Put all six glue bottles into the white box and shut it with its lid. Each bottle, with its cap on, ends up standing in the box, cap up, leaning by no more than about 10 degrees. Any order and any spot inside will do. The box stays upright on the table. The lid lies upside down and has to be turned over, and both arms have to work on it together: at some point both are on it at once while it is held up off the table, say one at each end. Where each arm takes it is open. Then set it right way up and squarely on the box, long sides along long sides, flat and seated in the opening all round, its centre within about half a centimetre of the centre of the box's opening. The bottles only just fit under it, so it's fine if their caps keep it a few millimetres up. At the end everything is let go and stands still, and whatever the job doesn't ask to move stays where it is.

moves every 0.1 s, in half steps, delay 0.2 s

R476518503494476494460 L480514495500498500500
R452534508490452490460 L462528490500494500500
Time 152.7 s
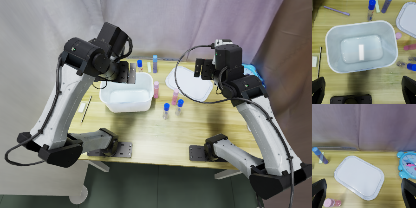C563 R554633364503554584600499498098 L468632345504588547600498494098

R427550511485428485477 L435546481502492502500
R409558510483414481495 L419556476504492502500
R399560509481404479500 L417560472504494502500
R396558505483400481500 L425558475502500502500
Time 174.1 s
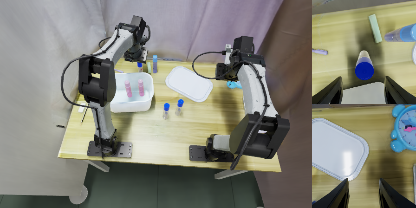C563 R576663372504588548600500492041 L480676400506595531598500483054

L498548504
L498530502
L498514500
L498506498
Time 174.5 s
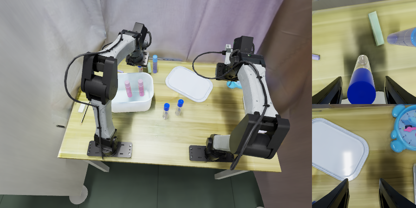C563 R576663372504588548600500492041 L481685401505595529598500483054

L496504496
L496504496
L496502498
L496502498
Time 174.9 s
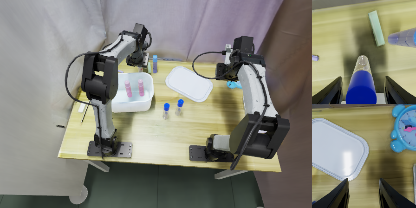C563 R576663372504588548600500492041 L481685401505595529598500483054

L496502498
hold
hold
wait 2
L500500500500498500462
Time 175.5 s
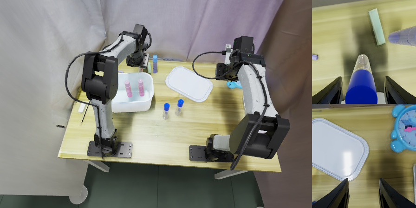C563 R576663372504588548600500492041 L481686400505596529598500483054

L500502500500500500462
L500502500500500500483
L500500500500500500492
L498470498502498498492
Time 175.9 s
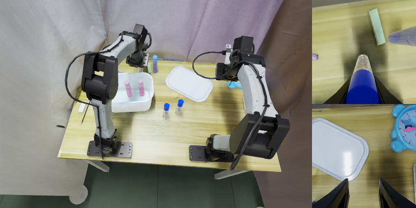C563 R576663372504588548600500491041 L481686400505596529599500483025

L498440496502498498492
L498390496506496498490
L502340506516496495490
L503306516526494493490
L502292510528494493490
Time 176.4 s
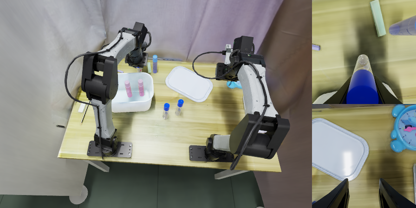C563 R576663372504588548600500491041 L480678398503597524599500484025

L483302487526494493490
L464322464522492495490
L431382429512490499490
L406422410510488498490
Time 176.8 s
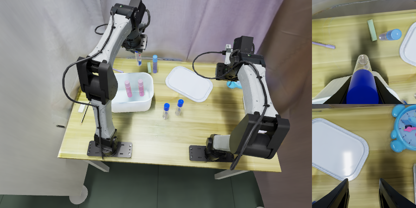C563 R576663372504588548600500491041 L479651395505596529599499486026

L387452391504486500490
L385468381498488502490
L407514396496494502490
L426554415498498502490
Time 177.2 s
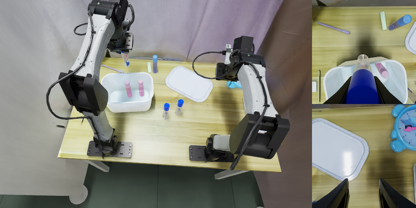C563 R576663372504588548600500491041 L462643380502595531600499497026

L458600448
L481626473500506502490
L495630484500508500490
L497622484
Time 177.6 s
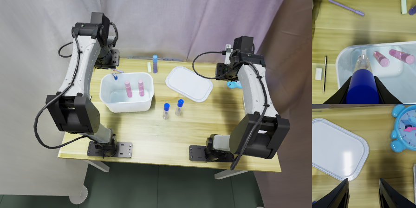C563 R576663372504588548600500491041 L453659371501595530600499500026

L495594486
L494574490
L494552494
L494538496
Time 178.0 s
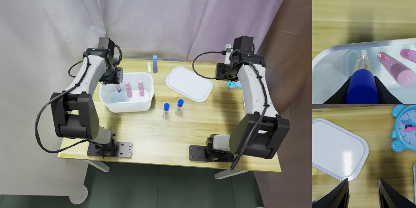C563 R576663372504588548600500491041 L453681369501596528600499498026

L494516498
L494500500
L494498498
L494500498
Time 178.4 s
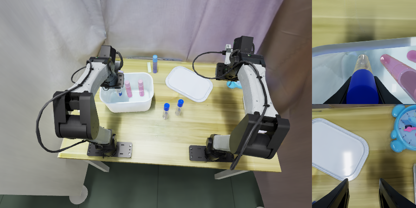C563 R576663372504588548600500491041 L453685369502596529600499498026

L494500498
L494500498
L496500498
L496500498
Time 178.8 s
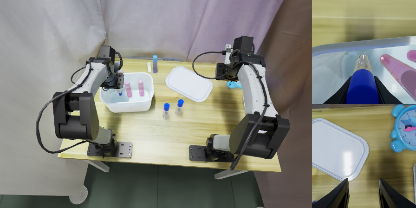C563 R576663372504588548600500491041 L453685369502595530600498497026

hold
hold
hold
L498502500498498502516
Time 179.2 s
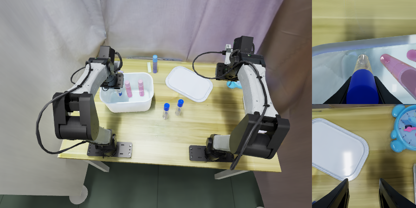C563 R576663372504588548600500491041 L453685369503595530600498497026

L500504500498498502516
L500470500500498502510
L500436502
L513384521504504500500
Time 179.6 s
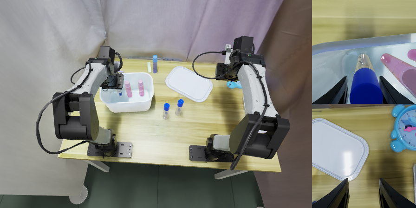C563 R576663372504588548600500491041 L453686367502596528600499497040

L526342547514508499500
L568380585516536497513
L607438609512564497513
L635490614502586498507
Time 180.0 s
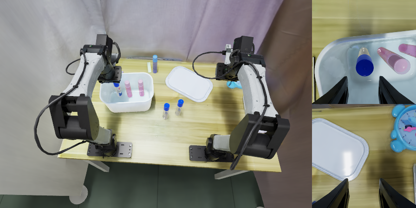C563 R576663372504588548600500491041 L455666371502595530600499494047

L645498613502594496500
L651490615506598494500
L653486613506602492500
L649498605506600492500
